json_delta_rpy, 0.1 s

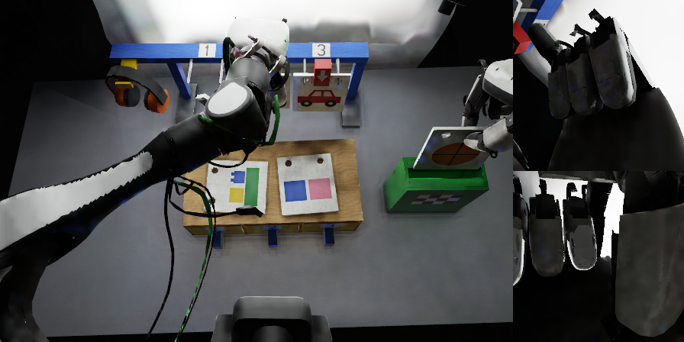R 410 -288 283, -8 71 -70, -99 4 15, 5, tips 40 89 65, 42 58 70, 26 76 4, 40 74 -8, 53 73 -26. L 530 2 261, 7 -60 -80, 100 0 9, 37, tips 36 -106 72, 36 -42 74, 20 -73 12, 33 -72 -2, 47 -71 -16. Camera 145 -4 862, 35 6 -93, -1 -100 -7

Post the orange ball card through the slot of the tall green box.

{"right": {"position": {"x": 0.0, "y": -1.4, "z": -1.3}, "grip": 0.00}, "left": {"grip": 0.46}}
